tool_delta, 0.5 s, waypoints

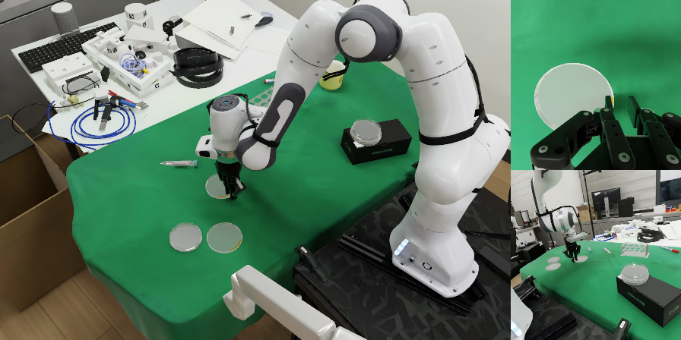R -59 1030 851, 2 100 -2, 56 -3 -83, 25. Camera 1053, 1 74 68, 100 -1 0

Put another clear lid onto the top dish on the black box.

R497494505504499501499
